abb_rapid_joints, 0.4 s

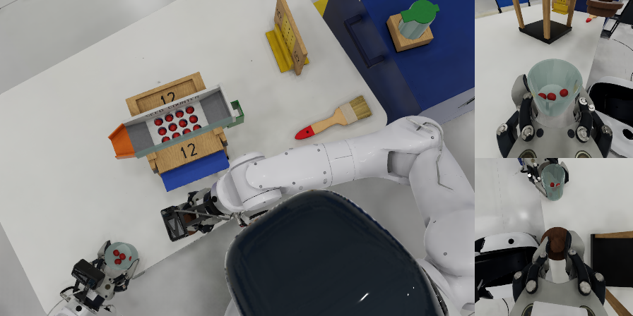R joints -35 -63 17 -102 -43 -9 47, 335 95 141, 14 66 -73, 98 -21 -1, 28. L joints 56 -50 -35 -37 93 -42 71, 364 263 36, 37 -91 -18, -92 -39 5, 75. Camera 195 47 1314, 16 -11 -98, -56 -83 0
T_ROB_R: MoveAbsJ [-34.9,-63.0,16.6,-101.7,-43.0,-8.8,47.4], vmax, fine, tool0;
T_ROB_R: g_MoveTo 27.6;
T_ROB_L: MoveAbsJ [56.2,-49.7,-35.3,-36.7,93.3,-42.2,71.3], vmax, fine, tool0;
T_ROB_L: g_MoveTo 74.7;

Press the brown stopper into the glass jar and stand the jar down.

T_ROB_R: MoveAbsJ [-32.9,-77.2,15.8,-89.0,-45.1,-8.8,48.5], vmax, fine, tool0;
T_ROB_R: g_MoveTo 0.0;
T_ROB_L: g_MoveTo 35.1;
